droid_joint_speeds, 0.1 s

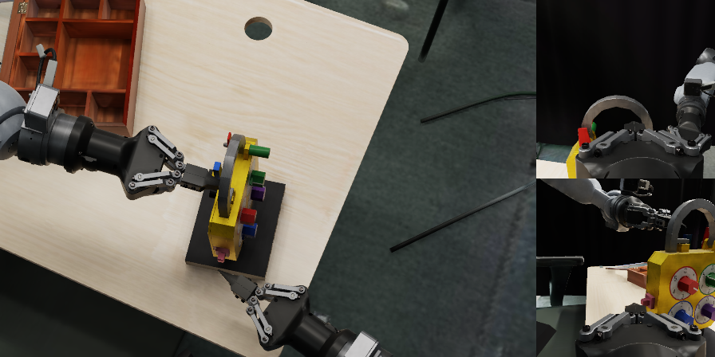R joints -41 55 -41 104 27 4 -15, 306 185 108, 23 96 -15, 97 -23 3, 0. L joints 46 -10 13 -91 -67 -23 63, 384 213 215, 17 -97 -19, -98 -18 2, 0. Camera 108 33 1015, 35 15 -92, 40 -92 0

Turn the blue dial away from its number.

[0.00, -0.10, 0.02, 0.02, 0.04, 0.06, -0.05, 1.00, 0.03, 0.09, 0.01, 0.07, -0.11, -0.09, 0.11, 1.00]
